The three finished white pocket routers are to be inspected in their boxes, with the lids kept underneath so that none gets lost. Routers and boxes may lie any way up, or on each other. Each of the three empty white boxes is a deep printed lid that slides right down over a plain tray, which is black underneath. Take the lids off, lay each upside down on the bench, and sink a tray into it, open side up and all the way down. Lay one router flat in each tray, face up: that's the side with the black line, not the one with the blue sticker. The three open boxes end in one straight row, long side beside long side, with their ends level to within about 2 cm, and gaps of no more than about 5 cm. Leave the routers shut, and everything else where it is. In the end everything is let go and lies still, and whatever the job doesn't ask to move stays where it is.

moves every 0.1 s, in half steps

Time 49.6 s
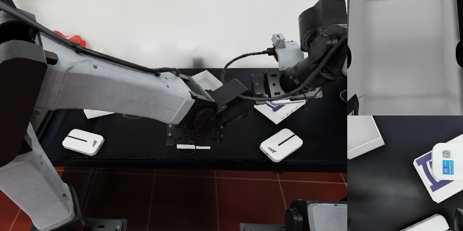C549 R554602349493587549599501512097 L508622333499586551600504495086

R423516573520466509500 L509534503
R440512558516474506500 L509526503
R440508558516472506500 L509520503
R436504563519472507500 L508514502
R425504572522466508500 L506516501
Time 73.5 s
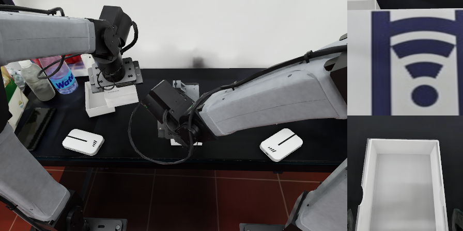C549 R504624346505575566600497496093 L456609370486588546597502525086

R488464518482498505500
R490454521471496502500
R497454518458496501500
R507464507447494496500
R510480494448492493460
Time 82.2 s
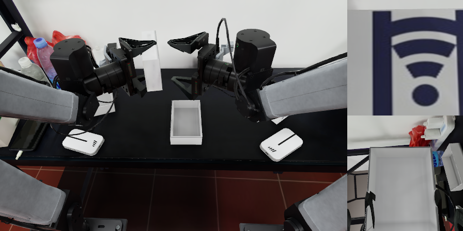C549 R495583361414509550504599489097 L485584363582505556501400508086

R494494502508500502500 L502488496
R494494502508498502500 L502488496
R494494502508498502500 L502488496
R494494502507498503500 L502488496
R494494502507498503500 L502490496
R494494502506498501500 L503492498
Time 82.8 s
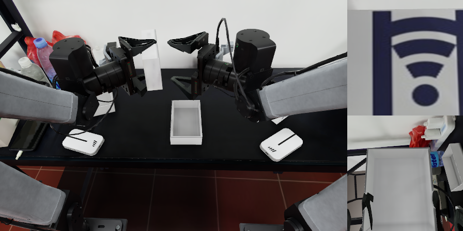C549 R494583361414508550503599489097 L485583363583504556500400508086

R494494502507498500500 L502496499
R494494502507498500500
R496496500507498500500
R496496500507498500500 L500496500
R496496500507498500500
R496496500507498500500
R496496500507498500500
R496496500507500500500
R496496500506500501500
R496496500
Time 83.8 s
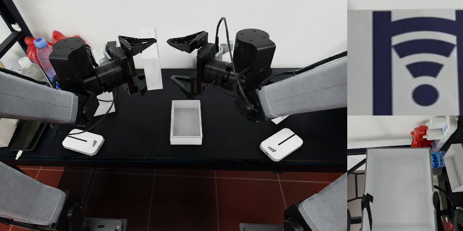C549 R494582361414507550503600491097 L485582363583504556500400507086

hold
hold
hold
hold
hold
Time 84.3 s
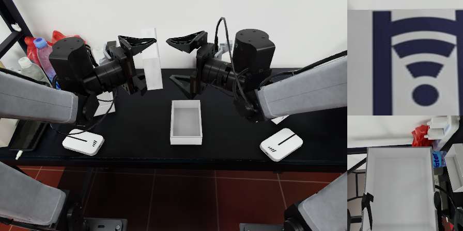C549 R494582361414506550503600492097 L485582363583503556500400506086

hold
hold
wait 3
R495504496500498500500
R489504490500496500500
R475504480499492498500
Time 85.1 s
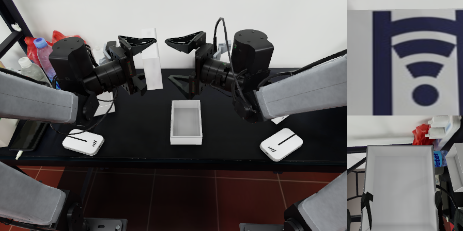C549 R492582361413506549503600492097 L485582363583503556500400506086

R467504471499488498500
R462504467499486498500
R465504468499488498500
R470504472499488498500
R484504482499492498500
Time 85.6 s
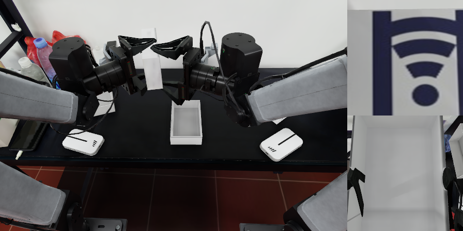C549 R485582355409506542503600493097 L485582363583503556500400506086

R489502486
R489502486497494499500
R485502484497494499500
R487502484497494499500
R489502486
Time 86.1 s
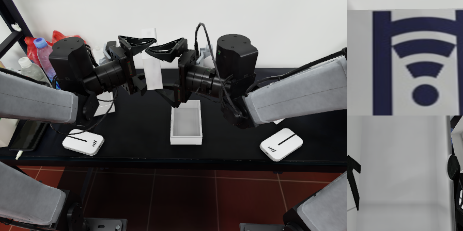C549 R482582353408506539504600493097 L485582363583503556500400506086

R490502488497494499500
R490500488
R495502492
R496502493
hold
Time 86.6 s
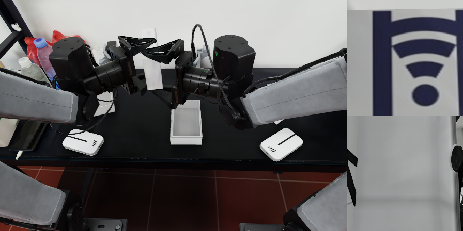C549 R481582351407506537504600493097 L485582363583503556500400506086

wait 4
R501502497499498498494
R501500497500498500494
R501498497500500500488
R502498499500500500488
R502500499500500500489
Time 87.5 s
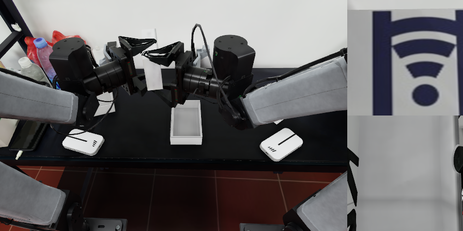C549 R481582351407506537504600494086 L485583363583504556500400507086

R501502497499500498491
R502502499499500498494
R501502497499500498494
R501502497499498498504 L500498500500500500514
L500498500500500500513
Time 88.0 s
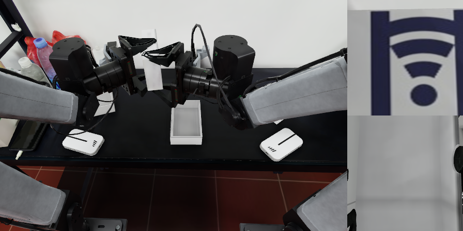C549 R481583351407507537504600493086 L485583363583504556500400507093

L500500500500500500509
R502496499
R502494499
R502492499
R506494501503502501500 L494498502
R508494505 L491500504500498500500
R519494514503506501500 L476500511500492500500
R531494523503510501500 L465500516500488500500
R540496529503514498500 L445502514502488506500
